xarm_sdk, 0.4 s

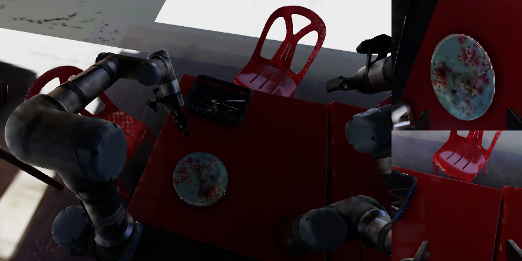R 378 -447 412, 46 -2 -89, -2 -100 1, 87. L 356 53 156, -62 -30 -72, 65 31 -69, 87. Camera -103 -2 997, 49 1 -87, 1 -100 0
right.set_servo_cartesian([378.0, -447.2, 412.0, 179.5, -27.6, -1.0])
right.set_gripper_position(848)
left.set_servo_cartesian([355.7, 53.0, 156.3, -136.2, 0.2, 115.4])
left.set_gripper_position(848)

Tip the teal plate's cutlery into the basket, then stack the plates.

finish()
